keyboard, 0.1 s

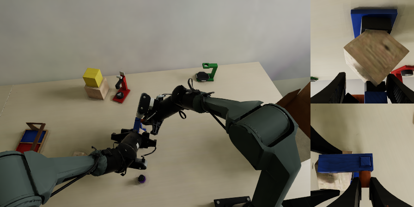R -37 620 347, -56 82 9, 15 -1 99, 14. L -66 641 302, 11 72 68, -99 -1 17, 49. Camera 723, 0 82 57, 100 0 0

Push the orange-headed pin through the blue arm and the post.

R> a1 x14 L> s1
